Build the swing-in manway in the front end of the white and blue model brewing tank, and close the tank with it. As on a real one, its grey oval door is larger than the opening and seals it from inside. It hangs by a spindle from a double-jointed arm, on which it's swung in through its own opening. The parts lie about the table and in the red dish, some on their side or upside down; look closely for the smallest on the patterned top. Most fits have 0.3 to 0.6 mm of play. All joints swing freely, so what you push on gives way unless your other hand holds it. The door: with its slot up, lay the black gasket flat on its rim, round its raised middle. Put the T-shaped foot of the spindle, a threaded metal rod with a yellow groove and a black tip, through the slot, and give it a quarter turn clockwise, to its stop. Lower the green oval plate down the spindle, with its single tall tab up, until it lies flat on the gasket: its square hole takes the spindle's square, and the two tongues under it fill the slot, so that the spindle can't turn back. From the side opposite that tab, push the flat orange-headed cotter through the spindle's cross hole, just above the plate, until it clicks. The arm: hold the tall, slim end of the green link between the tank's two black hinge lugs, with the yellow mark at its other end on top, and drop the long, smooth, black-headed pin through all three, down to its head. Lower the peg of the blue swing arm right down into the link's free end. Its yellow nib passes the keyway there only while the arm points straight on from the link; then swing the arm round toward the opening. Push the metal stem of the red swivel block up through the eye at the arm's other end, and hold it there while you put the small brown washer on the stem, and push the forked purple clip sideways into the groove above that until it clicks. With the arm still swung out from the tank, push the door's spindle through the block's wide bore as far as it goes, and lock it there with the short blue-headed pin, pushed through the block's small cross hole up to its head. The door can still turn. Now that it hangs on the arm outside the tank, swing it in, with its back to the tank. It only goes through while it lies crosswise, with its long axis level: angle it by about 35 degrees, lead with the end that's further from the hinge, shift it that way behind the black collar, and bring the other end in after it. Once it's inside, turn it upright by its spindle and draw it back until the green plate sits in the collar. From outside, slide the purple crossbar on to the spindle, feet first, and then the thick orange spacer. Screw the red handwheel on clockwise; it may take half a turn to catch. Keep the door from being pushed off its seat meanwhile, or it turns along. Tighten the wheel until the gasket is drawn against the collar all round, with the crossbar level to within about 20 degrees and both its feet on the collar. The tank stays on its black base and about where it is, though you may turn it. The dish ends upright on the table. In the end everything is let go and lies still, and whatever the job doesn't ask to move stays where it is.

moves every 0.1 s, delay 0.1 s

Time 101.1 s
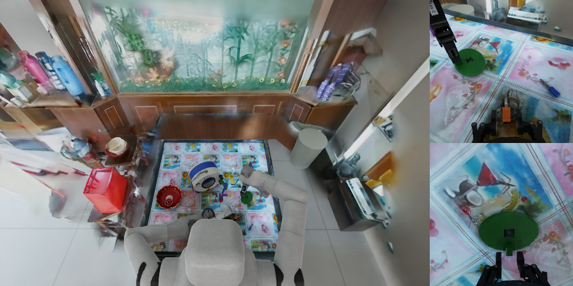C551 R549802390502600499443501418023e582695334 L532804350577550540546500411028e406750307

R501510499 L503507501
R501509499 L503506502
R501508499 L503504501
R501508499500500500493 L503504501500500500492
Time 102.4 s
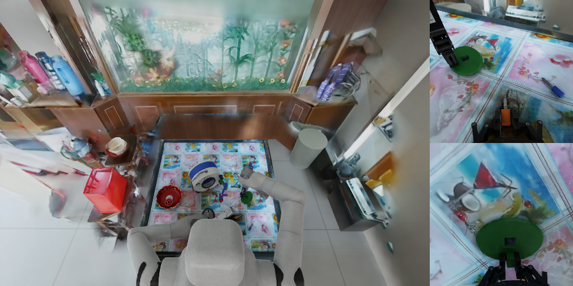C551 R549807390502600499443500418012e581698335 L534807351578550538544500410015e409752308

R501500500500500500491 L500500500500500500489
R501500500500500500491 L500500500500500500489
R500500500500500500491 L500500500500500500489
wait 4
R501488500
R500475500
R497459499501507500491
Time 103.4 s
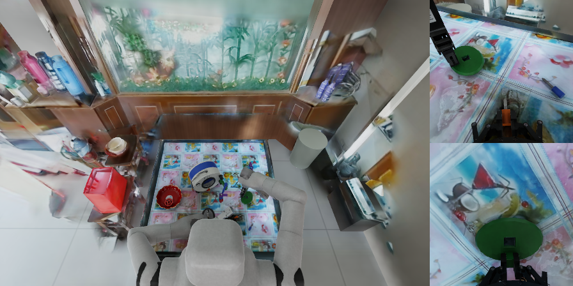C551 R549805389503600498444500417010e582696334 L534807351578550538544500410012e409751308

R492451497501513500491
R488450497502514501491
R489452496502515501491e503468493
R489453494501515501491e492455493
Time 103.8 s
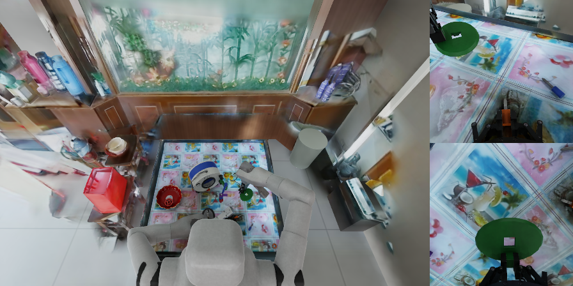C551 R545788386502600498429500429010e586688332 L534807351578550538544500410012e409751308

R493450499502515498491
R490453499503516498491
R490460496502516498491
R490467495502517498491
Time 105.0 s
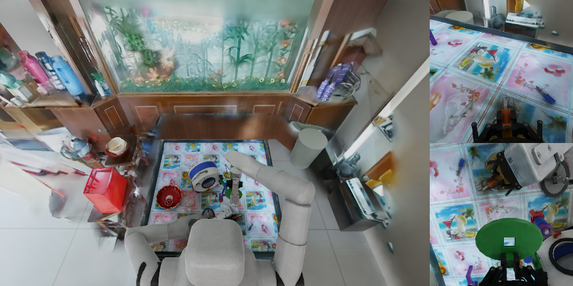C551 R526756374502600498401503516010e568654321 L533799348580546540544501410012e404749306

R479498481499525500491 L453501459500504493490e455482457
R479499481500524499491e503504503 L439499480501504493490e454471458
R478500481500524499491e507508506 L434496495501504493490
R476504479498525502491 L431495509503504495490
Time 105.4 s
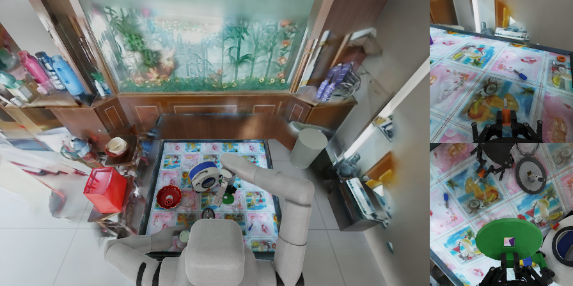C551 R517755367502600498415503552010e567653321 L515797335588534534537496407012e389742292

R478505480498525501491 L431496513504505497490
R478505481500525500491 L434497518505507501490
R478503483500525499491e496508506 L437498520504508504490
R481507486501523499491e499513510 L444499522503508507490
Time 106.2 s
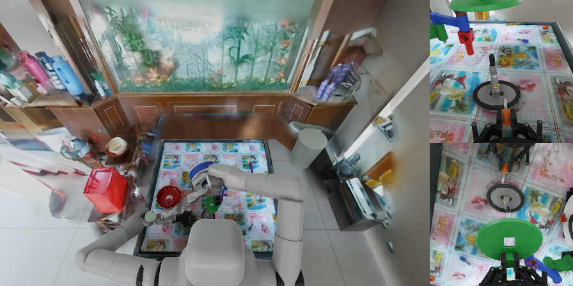C551 R501763357500600498470501596010e564660327 L471796346591541512513501401013e377723284

R491527494500514500491e500530516 L477500517499505507490
R491524492499511501491 L485500512500503505490
R494520494499509500491 L489500510500502503490
R494515495499507500491 L495500505
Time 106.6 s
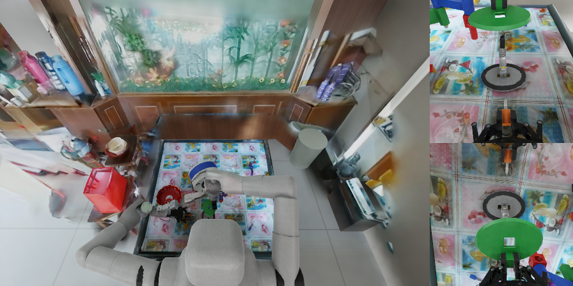C551 R498773355500600500489501599010e563670332 L463797351587549505506500400013e378723287

R495511496499505500491 L498499504
R497505498e495499500 L500499502
R498502499e496495498 L500499502
R500499502
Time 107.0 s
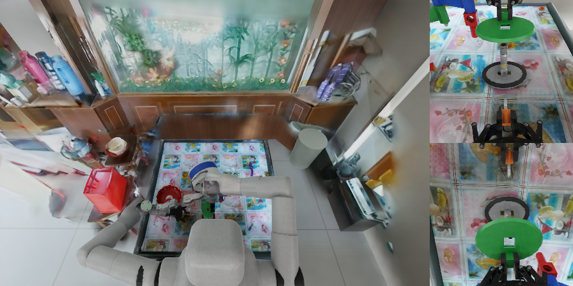C551 R496777354500600498495502600010e562673333 L462797352587550504505500400013e378723287

R500499502
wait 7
R500502501500499501491
R501505501500498501491
R502504500
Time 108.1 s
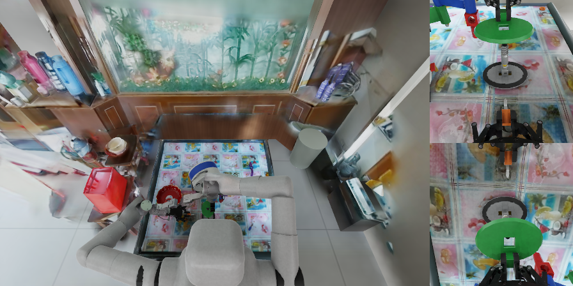C551 R496777355500600499494501600010e561673333 L462797352587550505505500400013e378723287

R501505498
R501506498e497498499
R501508499e496498499
R501507500
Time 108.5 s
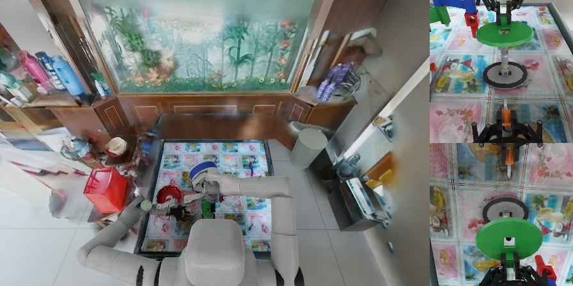C551 R496779355499600498494502600010e561673333 L462797352587550505505500400013e378723287

R499506500
R499507499
R500508498
R500508498
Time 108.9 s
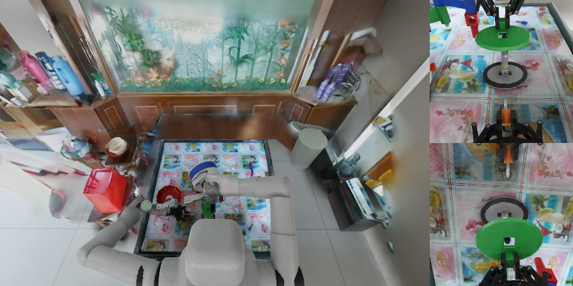C551 R496781355500600499493501600010e560674334 L462797352587550505505500400013e378723287

R500508498
R500508498
R500508498
R499508498
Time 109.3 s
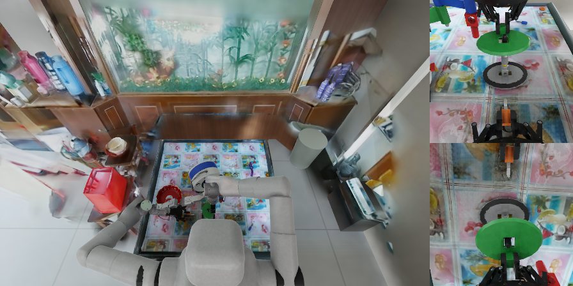C551 R497784355500600499493501600010e560675334 L462797352587550505505500400013e378723287

R499508498
R500508498
R500508498
R500508499
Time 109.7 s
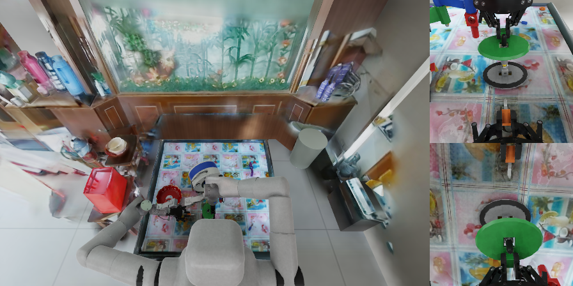C551 R496786355500600499493501600010e559677335 L462797352587550505505500400013e378723287

R500508499
R500508499
R500509498
R500508498
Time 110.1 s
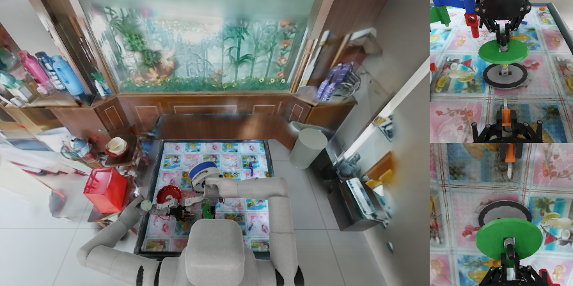C551 R496789355499600499493501600010e559679335 L462797352587550505505500400013e378723287

R500508498
R499508499
R499508499
R500508498
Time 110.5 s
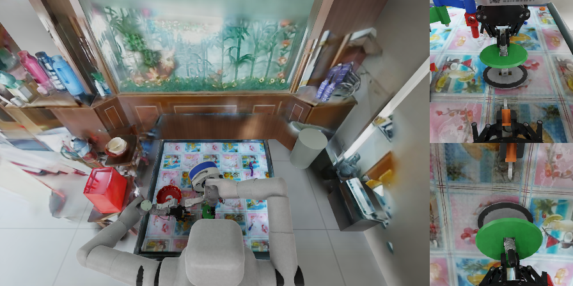C551 R496791355500600499493501600010e558680336 L462797352587550505505500400013e378723287

R500508498
R500508498
R500508499
R500509499
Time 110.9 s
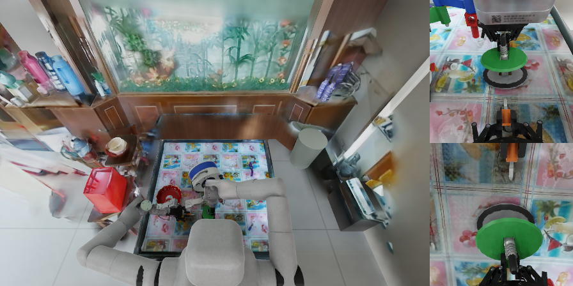C551 R496794355500600499493501600010e558682336 L462797352587550505505500400013e378723287

R500508498
R500508498
R500508498
R500508498e503510502
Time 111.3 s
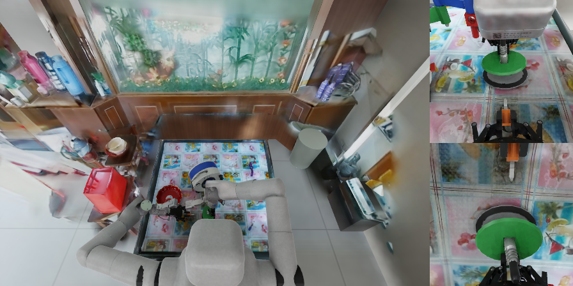C551 R496796355499600499493501600010e558684337 L462797352587550505505500400013e378723287

R500508498e504511502
R499508498
R500507499
R500508499
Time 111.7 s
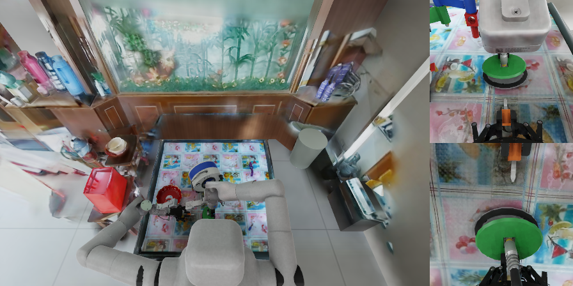C551 R496799355500600499493501600010e558687337 L462797352587550505505500400013e378723287

R500508498
R500508498
R500508498
R500508499
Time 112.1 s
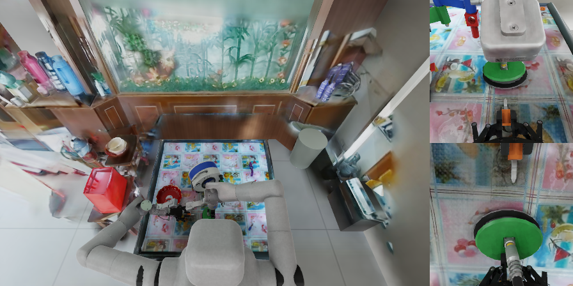C551 R496802355499600499493501600010e558689338 L462797352587550505505500400013e378723287

R500508498
R499508498e503510501
R499509498e503511501
R500508497
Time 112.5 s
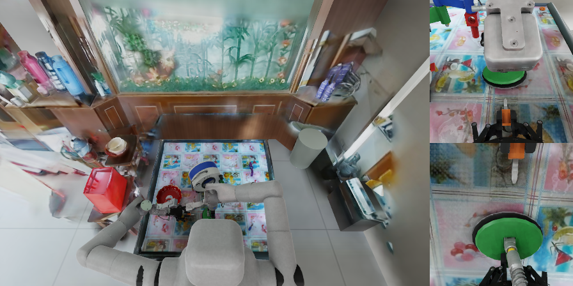C551 R496804355500600499493501600010e558691338 L462797352587550505505500400013e378723287

R500504498
R500502499
R500500500
hold
hold
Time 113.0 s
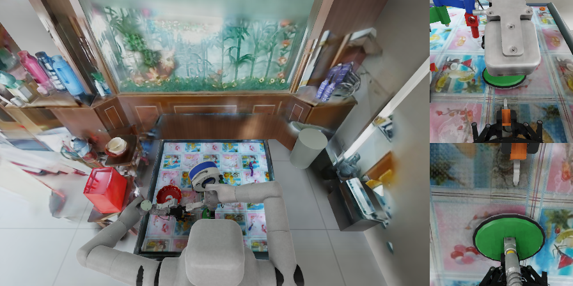C551 R496805355500600499493501600010e558693338 L462797352587550505505500400013e378723287

hold
R500500496
R500500492
R500500488
R500501487
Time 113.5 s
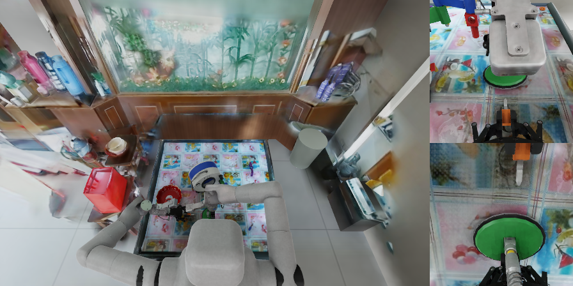C551 R496805354500600499493501600010e558693338 L462797352587550505505500400013e378723287

R500501491
R500500495500500500514
R501499498500500500514
R500499498499500500512
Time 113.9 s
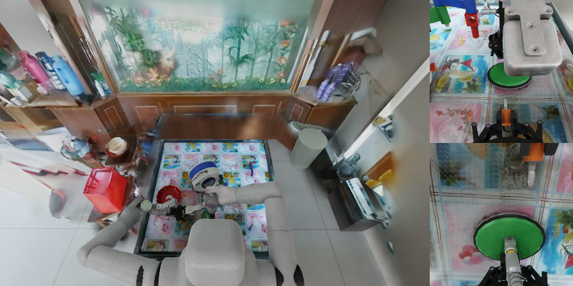C551 R496805351500600500493500600015e559693338 L462797352587550505505500400013e378723287

hold
R500498500499500508500
R500498500499500515500
R504498501498501517500
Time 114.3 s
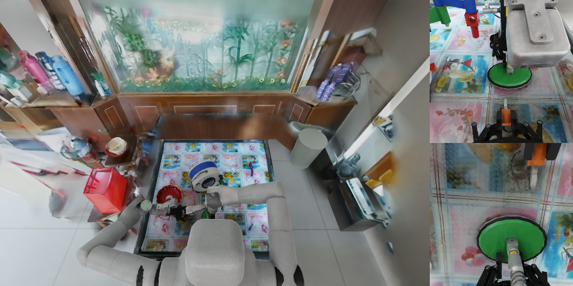C551 R495804351492600499492501600023e563693338 L462797352587550505505500400013e378723287

R503499499497501518500
R505501498497501518500
R506502498497501517500
R506502497497501517500
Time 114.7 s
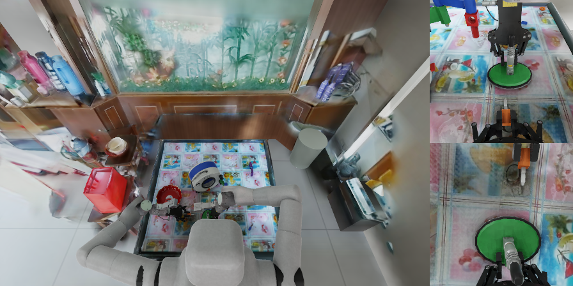C551 R495803352466594497492500600023e580696335 L462797352587550505505500400013e378723287

R505501498497502517500
R505502497496502517500e534521486
R504502498497501517500e531523485
R504502499497501517500
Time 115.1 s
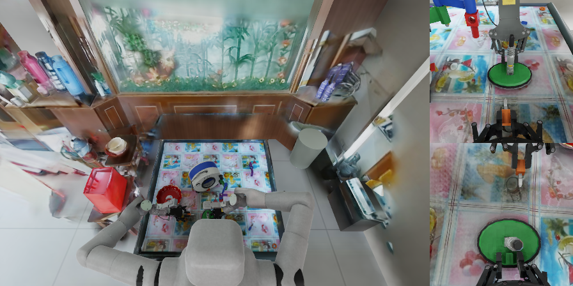C551 R495803351443582496491499600023e592702330 L462797352587550505505500400013e378723287

R504502499497501517500
R504502499497502517500
R505503499497502517500
R504503499497501517500
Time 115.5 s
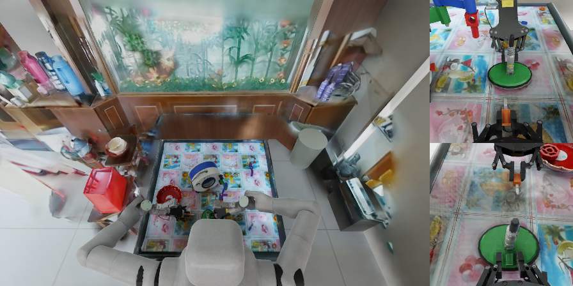C551 R496802351424564494492499600023e600709325 L462797352587550505505500400013e378723287

R504503499497501517500
R503504499498501510500e505519491
R503505499e504510494
hold
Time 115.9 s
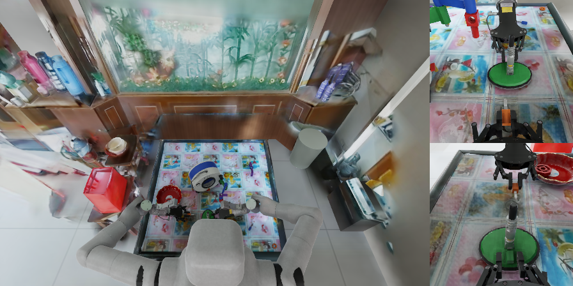C551 R497802351413549494492500600023e602717321 L462797352587550505505500400013e378723287

hold
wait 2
R498501500499501499500
R496502502500502498500
R493501501500501500493
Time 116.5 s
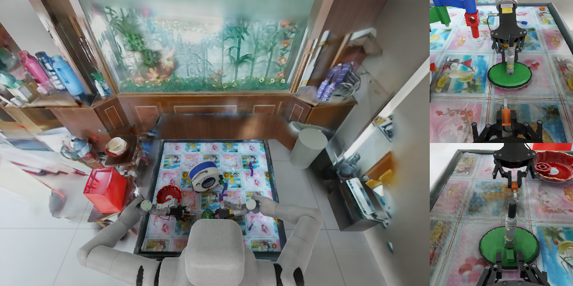C551 R497803351414550494494501600023e602718321 L462797352587550505505500400013e378723287

R492501499500499501493
R494501499500500500492
R497500498
R498499499
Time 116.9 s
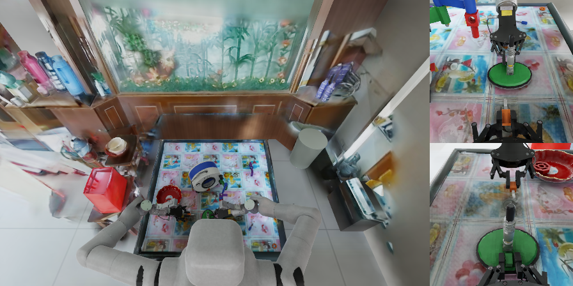C551 R495804351414550495494500600015e601718321 L462797352587550505505500400013e378723287

hold
hold
hold
R499499501500500500487
R499499501500500500487
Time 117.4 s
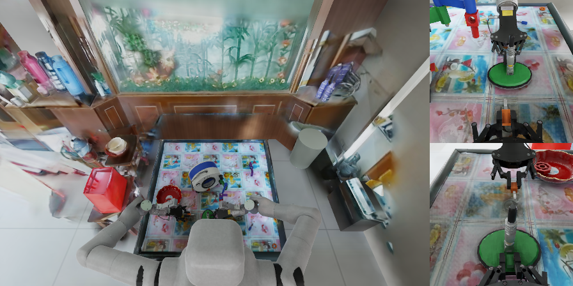C551 R495803351414550495494501600012e601718321 L462797352587550505505500400013e378723288

R499499500500500500491
R499499500500500500491
R499499500500500500491
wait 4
L512503498
L525507496500500501490
L531508493
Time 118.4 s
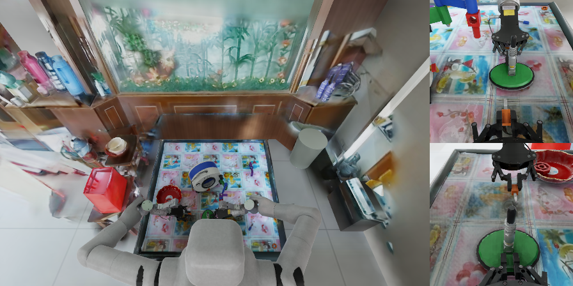C551 R495803351414550495494501600010e601718321 L464798353586550506506501400013e378724288

L529507492
L524507494499500501490
L520506494
L515504495
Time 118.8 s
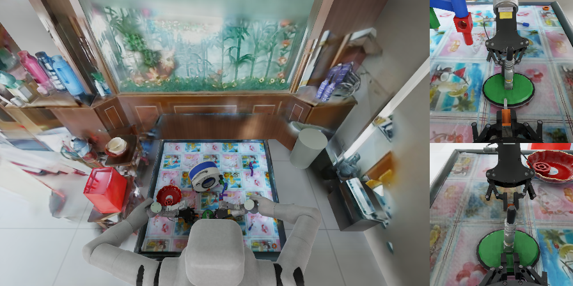C551 R495803351414550495494501600010e601718321 L475800351586551506506501400013e380727290

L510504496
L505503497
L502502497
L501501498
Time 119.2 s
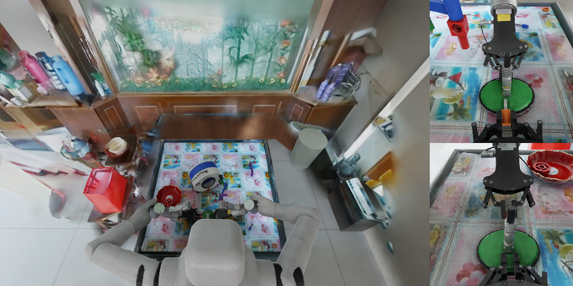C551 R495803351414550495494501600010e601718321 L478801350586551505506500400013e381728291

L501501498
hold
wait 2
L501503499500500501490
L502506499500501502490
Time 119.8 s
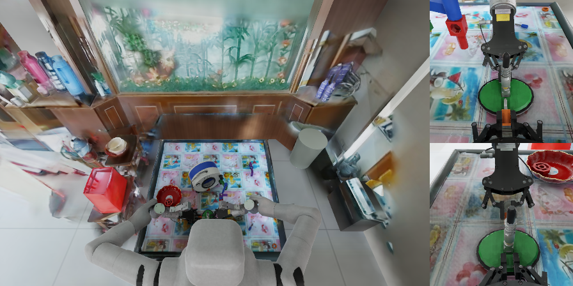C551 R495803351414550495494501600010e601718321 L478801350585552505506500400013e381728291

L505504499
L506501500
L506499502
L507499501
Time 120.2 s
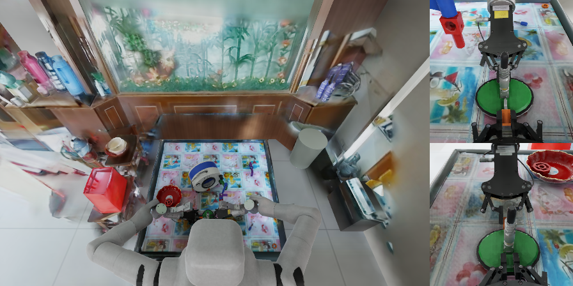C551 R495803351414550495494501600010e601718321 L480803349585553504505500400013e382729292

L507499501
L507499501
L507499501
L507499501
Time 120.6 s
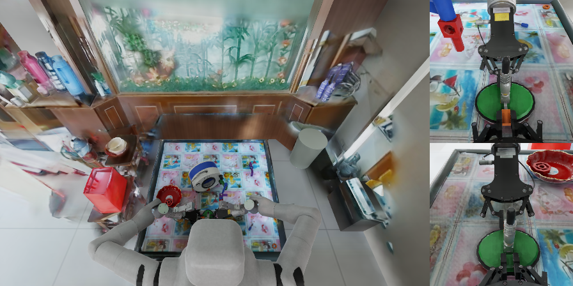C551 R495803351414550495494501600010e601718321 L483803349585553505505500400013e382730293

L508499501
L508498501
L507498501
L507498501
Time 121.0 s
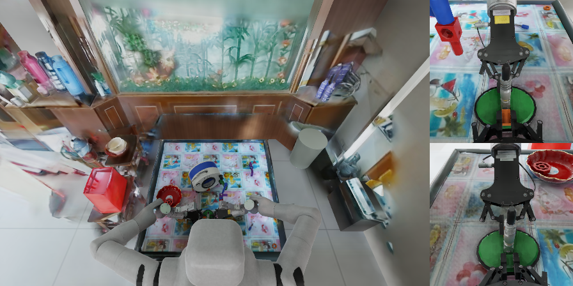C551 R495803351414550495494501600010e601718321 L485803349585553504505500400013e383731294

L508499501
L505499501
L504499500
L500500500
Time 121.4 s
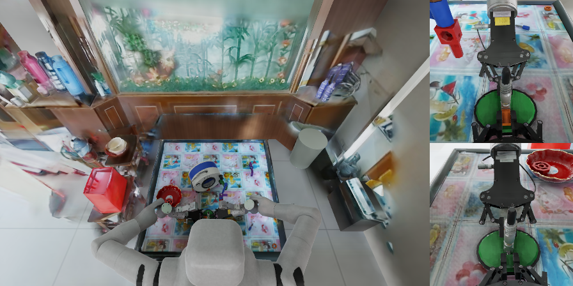C551 R495803352414551495495501600010e601718321 L486803350584553505505500400013e384731295

hold
hold
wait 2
L499499500500500500517
L498498500500500501517
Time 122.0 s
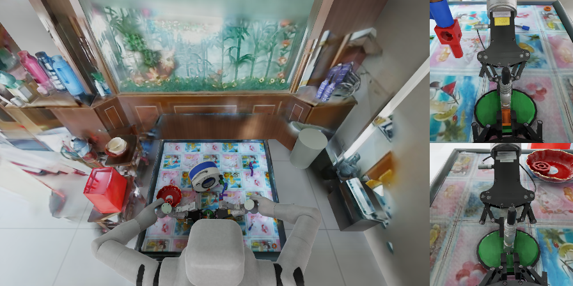C551 R495803352414551495495501600010e601718321 L486803350585553505505500400013e384731295

L499498500500500501514
hold
L491495500
L484491500
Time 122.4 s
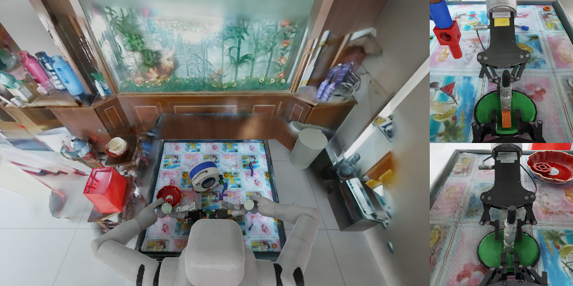C551 R494803351414550495494501600010e601718321 L486802349584553504505500400028e383731294

L481485499
L483482496502501500500
R501487500 L489466485508507501500
R501474500 L495451475513512503500
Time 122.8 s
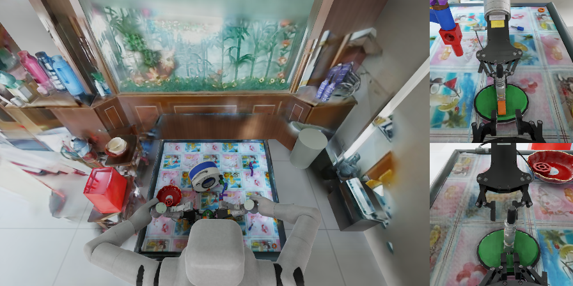C551 R495803351414551495494501600010e602718321 L480797346584554503502502400028e380725291

R498475504496504505491 L498438484515516504500
R495484506492509509491 L497434496515518506500
R495494504487513511491 L500435516517518507500
R495496503483515513491 L504438526517519508500
